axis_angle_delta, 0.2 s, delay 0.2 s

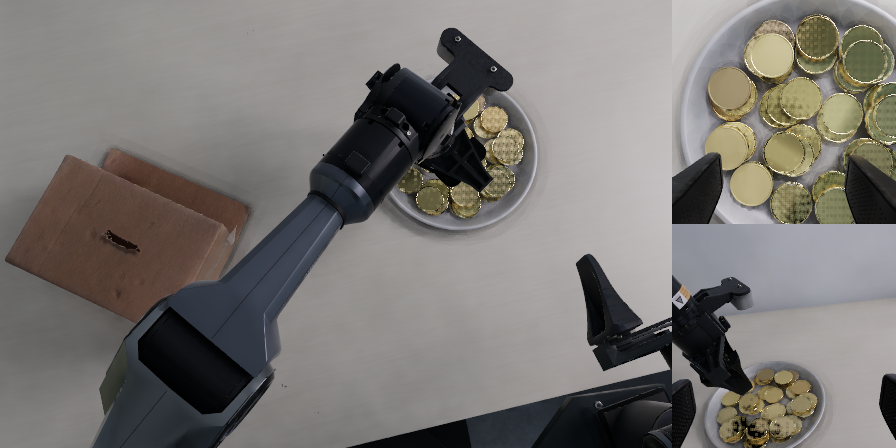R 180 -274 214, 97 15 -20, 13 -98 -14, 100. L 365 -152 78, 19 -29 -94, -84 -54 0, 65. Camera 144 7 769, 20 -4 -98, -20 -98 0

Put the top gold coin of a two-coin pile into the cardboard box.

left position: 0.3 -0.2 -3.2; rotation: 0.51 0.80 0.32 1.5; gripper: 4.0
